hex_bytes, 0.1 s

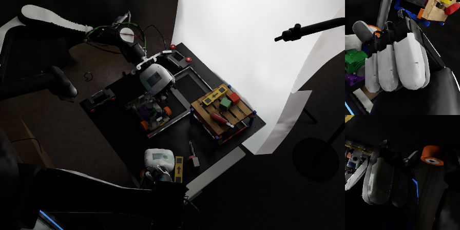R -90 1128 434, -70 71 11, -16 0 -99, 33, tips 36 100 70, 38 43 76, 23 74 6, 39 72 -7, 54 70 -20. L -41 1081 744, -13 99 -4, 59 4 -80, 37, tips 35 -105 75, 36 -42 78, 19 -74 13, 34 -73 -1, 48 -73 -14. Camera 1142, 0 86 51, 100 0 0

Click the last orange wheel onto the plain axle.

7FC7FC7FE800800800E8D8008008008008008008008008008008008008008008008008008008008008008C97FF7F4802800800800800800800800800800800800800
